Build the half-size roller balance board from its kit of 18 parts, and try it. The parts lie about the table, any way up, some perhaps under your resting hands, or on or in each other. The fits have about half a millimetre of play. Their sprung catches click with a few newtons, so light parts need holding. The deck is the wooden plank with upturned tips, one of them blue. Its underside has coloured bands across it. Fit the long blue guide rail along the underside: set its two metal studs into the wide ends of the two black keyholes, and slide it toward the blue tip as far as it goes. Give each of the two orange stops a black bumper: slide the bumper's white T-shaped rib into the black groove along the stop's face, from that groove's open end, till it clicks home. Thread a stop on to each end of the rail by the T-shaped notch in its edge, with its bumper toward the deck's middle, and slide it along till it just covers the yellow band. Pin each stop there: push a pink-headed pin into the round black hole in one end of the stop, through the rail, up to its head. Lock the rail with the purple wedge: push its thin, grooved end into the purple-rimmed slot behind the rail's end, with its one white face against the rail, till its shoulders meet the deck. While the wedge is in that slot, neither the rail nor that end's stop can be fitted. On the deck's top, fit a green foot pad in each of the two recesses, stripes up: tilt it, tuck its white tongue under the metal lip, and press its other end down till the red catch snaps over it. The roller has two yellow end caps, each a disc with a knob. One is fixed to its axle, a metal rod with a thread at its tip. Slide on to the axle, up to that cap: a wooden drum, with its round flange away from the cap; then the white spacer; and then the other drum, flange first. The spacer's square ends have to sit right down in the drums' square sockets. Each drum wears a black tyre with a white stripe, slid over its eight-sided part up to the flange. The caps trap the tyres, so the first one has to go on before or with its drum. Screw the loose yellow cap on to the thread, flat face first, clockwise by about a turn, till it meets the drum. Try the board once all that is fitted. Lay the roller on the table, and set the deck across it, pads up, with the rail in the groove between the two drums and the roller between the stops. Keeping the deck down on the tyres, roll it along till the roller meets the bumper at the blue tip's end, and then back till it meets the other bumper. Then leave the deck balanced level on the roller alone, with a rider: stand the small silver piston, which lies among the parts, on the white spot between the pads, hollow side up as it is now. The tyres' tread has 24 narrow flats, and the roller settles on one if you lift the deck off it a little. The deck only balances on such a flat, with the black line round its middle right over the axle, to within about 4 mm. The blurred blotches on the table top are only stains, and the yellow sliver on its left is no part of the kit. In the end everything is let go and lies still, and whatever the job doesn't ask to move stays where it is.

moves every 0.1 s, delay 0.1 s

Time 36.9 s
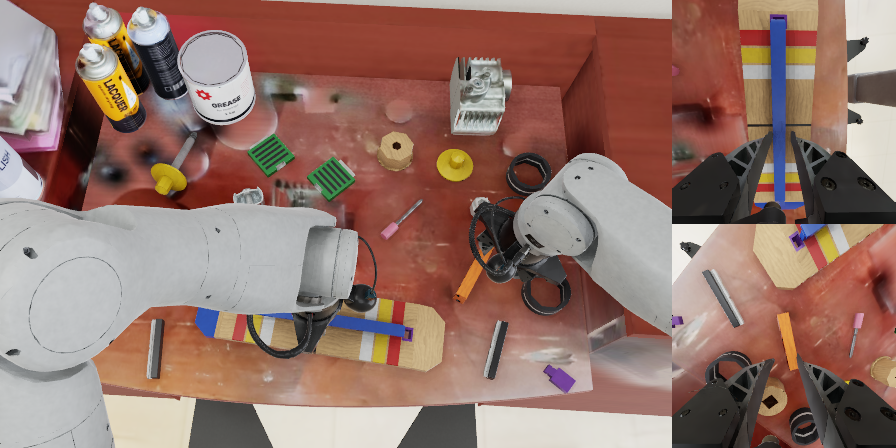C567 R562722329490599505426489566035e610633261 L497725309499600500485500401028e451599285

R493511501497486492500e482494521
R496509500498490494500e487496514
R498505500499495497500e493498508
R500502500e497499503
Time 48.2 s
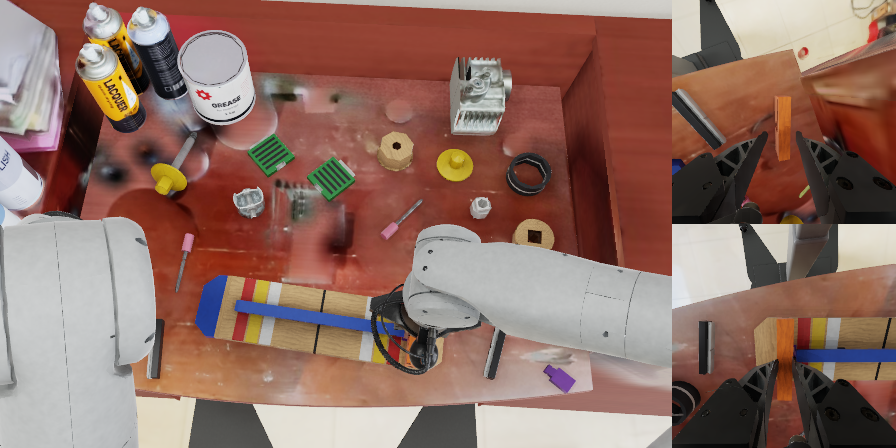C567 R533727303500600499401500515018e596622274 L411727314480597510413478544042e458595281

R498502501
hold
hold
hold
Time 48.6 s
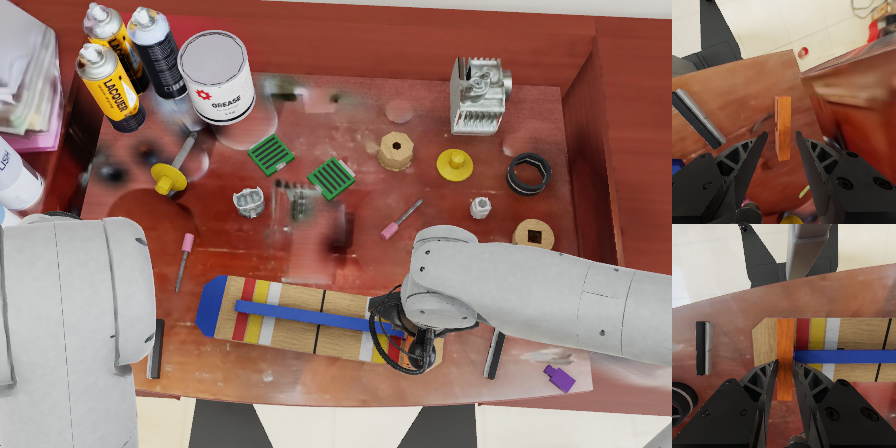C567 R533728303500600499401500515018e596622275 L411727314480597510413478544042e458595281

hold
R500500501500499500514
hold
R500500500500500500496
R500500499500500500489
R500500499500500500495
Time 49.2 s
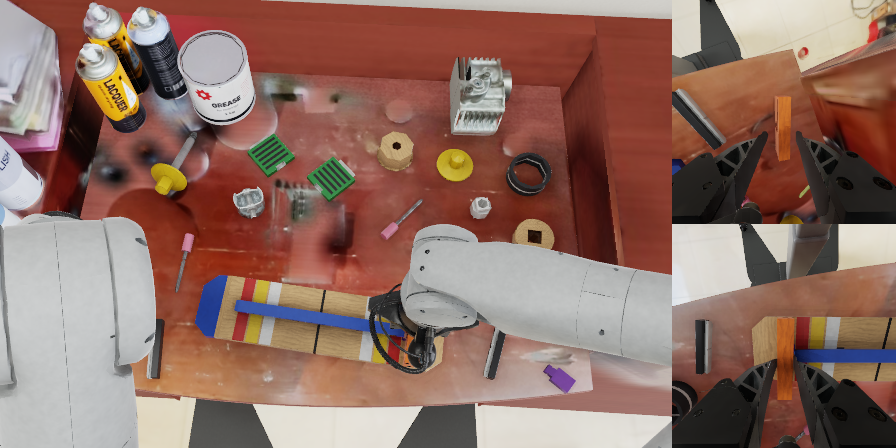C567 R533728304500600500401500515021e595622275 L411727314480597510413478544042e458595281

hold
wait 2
R498500499
R497500500
R497500500
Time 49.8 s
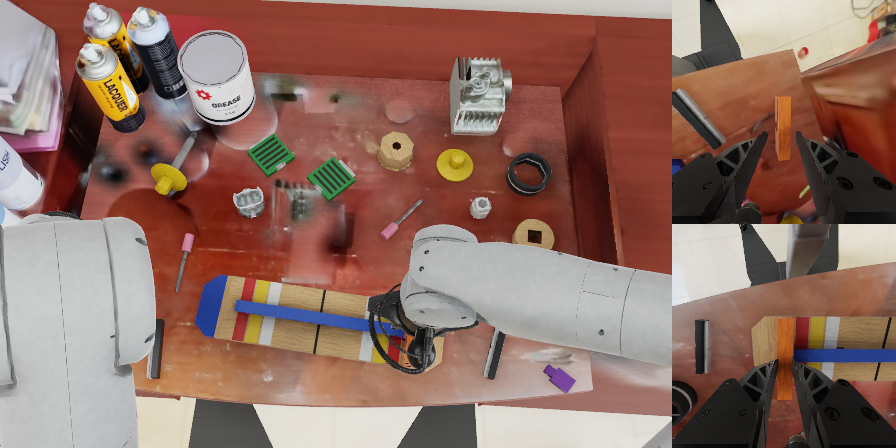C567 R532728304500600500401500515018e595622275 L411727314480597510413478544042e458595281

R497500500
R497500500
R497500500
R497500500
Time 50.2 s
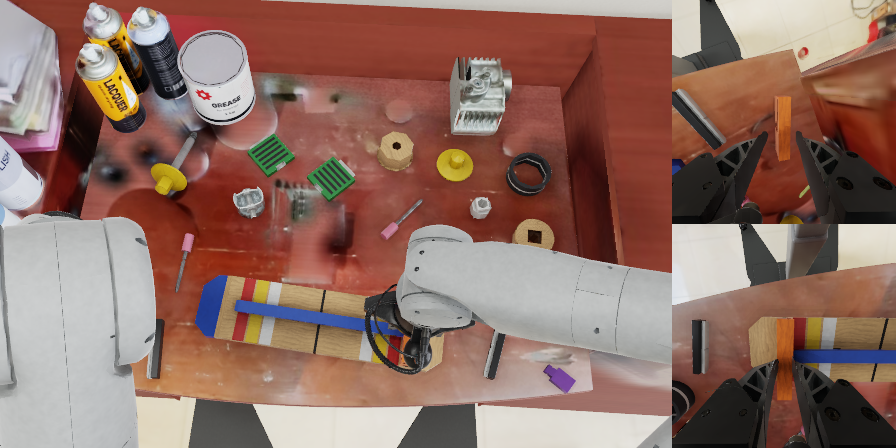C567 R531728304500600500401500515018e594622276 L411727314480597510413478544042e458595281

R497500501
R497500501
R497500500
R497500500
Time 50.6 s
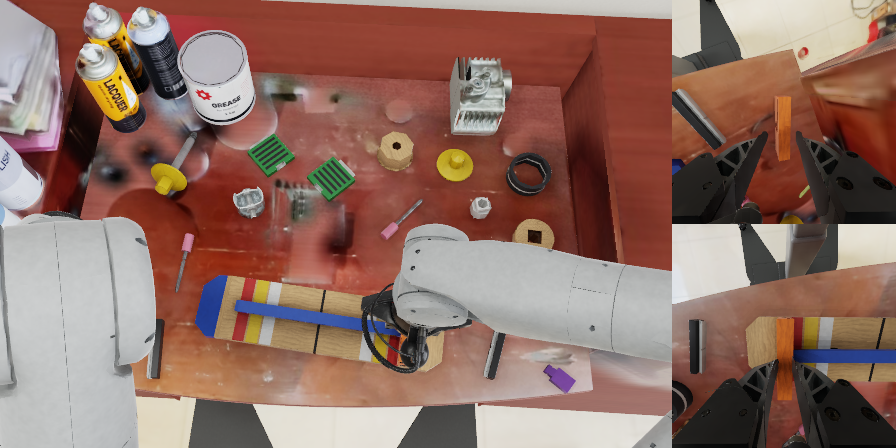C567 R530728304500600500401500515018e593622276 L411727314480597510413478544042e458595281

R497500500
R498500500
hold
hold
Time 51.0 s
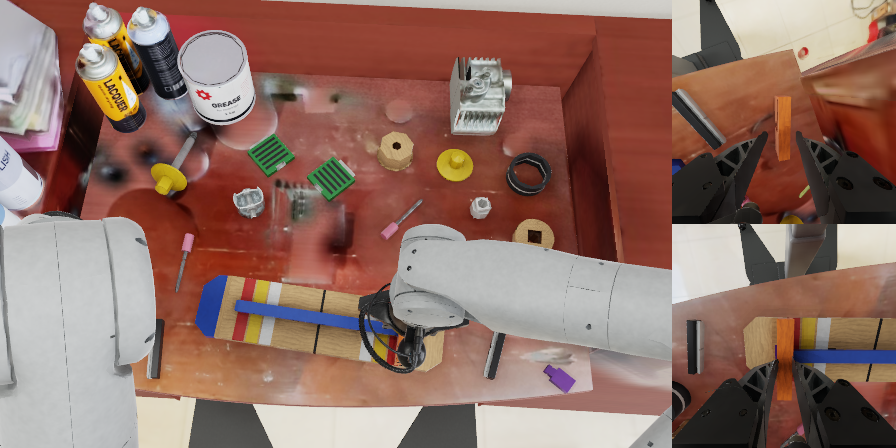C567 R530728304500600500401500515018e593622277 L411727314480597510413478544042e458595281

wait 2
R497500501
R494500501
R493500501
R494500501
R495500501
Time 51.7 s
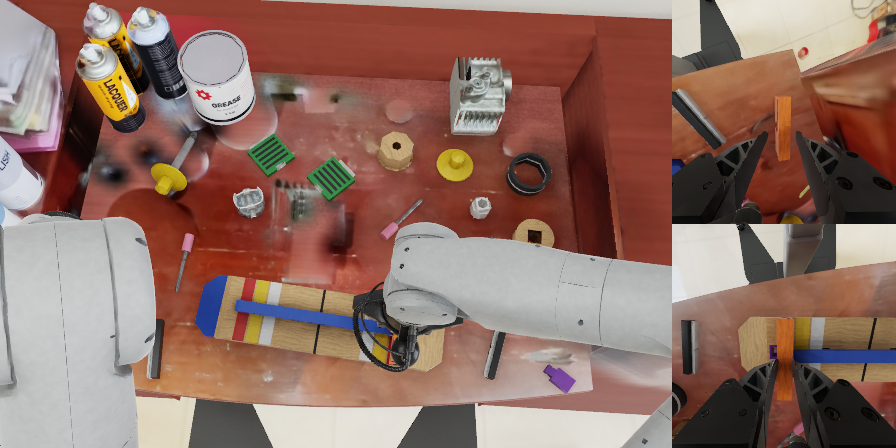C567 R527728304500600500401500515018e591622278 L411727314480597510413478544042e458595281

R495500500
R495500500
R496500501
R497500501
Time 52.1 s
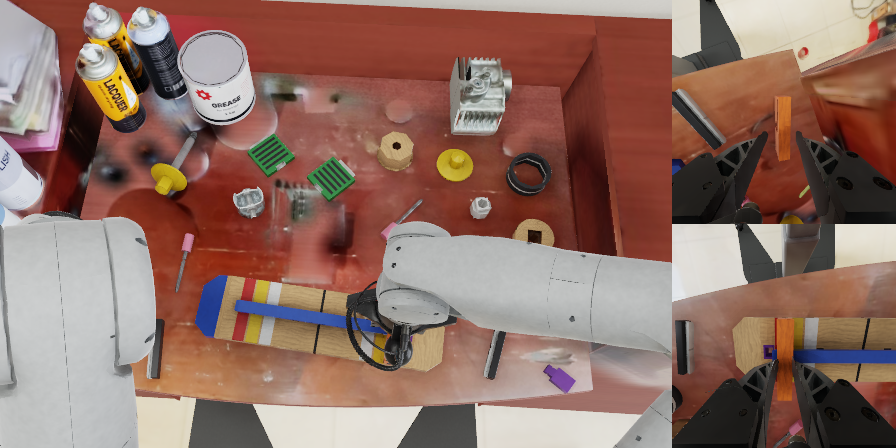C567 R525728305500600500401500515018e589622280 L411727314480597510413478544042e458595281

R497500500
R497500500
R498500500
R498500501
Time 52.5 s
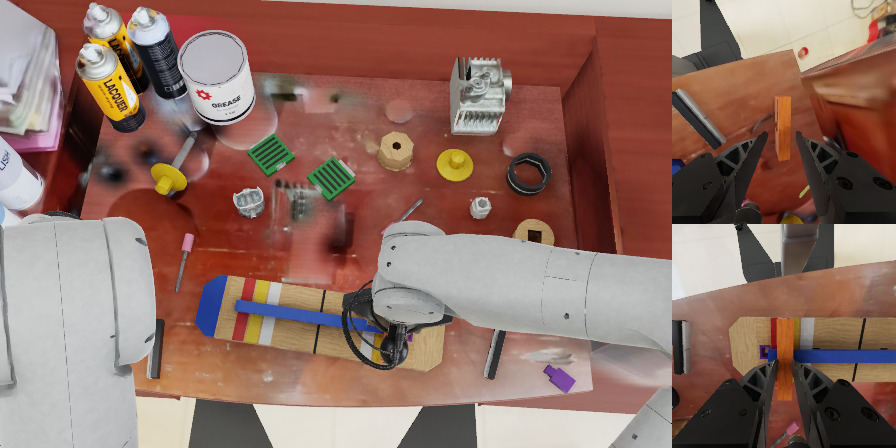C567 R524728305500600500401500515018e588622280 L411727314480597510413478544042e458595281

R498500500
R498500500
R497500500
R497500500
